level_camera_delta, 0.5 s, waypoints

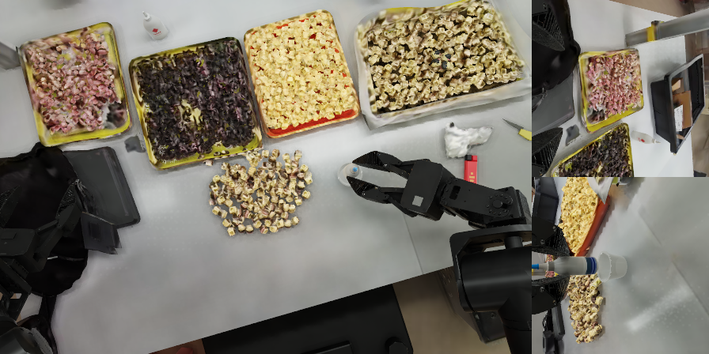R 110 767 76, -71 64 29, -37 1 -93, 24. L -436 732 54, 0 59 81, 100 -1 1, 92. Camera 861, -6 99 9, 100 7 0

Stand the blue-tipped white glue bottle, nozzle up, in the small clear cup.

R502532499500500500488
